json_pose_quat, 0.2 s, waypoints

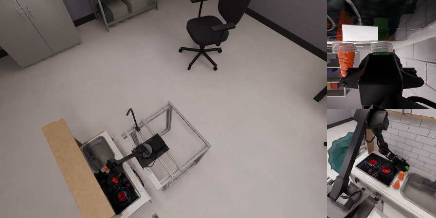R 350 -95 35, 3 -93 -38, 100 2 1, 31. Camera 106 360 1350, -29 -40 -87, -80 59 0
{"arm": {"position": [0.350, -0.095, 0.035], "rotation": [0.403, 0.583, 0.591, -0.386], "gripper": 0.031}}

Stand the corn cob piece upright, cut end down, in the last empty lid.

{"arm": {"position": [0.350, -0.094, 0.033], "rotation": [0.400, 0.583, 0.593, -0.385], "gripper": 0.045}}
